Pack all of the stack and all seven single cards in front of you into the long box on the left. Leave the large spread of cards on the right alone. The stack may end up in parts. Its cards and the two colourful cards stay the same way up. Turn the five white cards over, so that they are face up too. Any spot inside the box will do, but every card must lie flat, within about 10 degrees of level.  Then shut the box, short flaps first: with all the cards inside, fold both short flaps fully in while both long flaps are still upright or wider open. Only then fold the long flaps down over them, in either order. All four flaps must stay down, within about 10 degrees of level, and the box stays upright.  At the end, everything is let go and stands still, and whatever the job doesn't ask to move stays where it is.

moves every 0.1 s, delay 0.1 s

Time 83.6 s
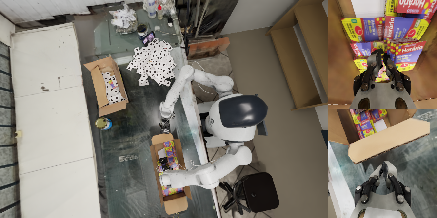C580 R502817253487572431402502520000e548773366 L515835174505600504596494526000e565721190

L497476498501501502500
L497464499502502504500
L499460499503502504500
L501462500503502504500
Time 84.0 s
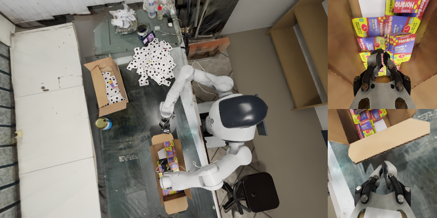C580 R502817253487572431402502520000e548773366 L514825174502600505597497523000e568716190

L501478501
L500492501
hold
hold
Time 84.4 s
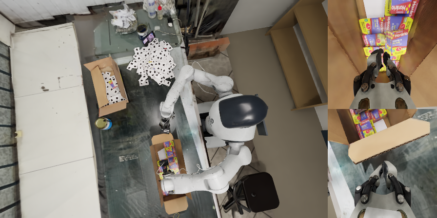C580 R502817253487572431402502520000e548773366 L514818174499600507598500522000e573710189

hold
L501487500
L501474500
L499453500
L499440499
L506448490500493504500e500482559
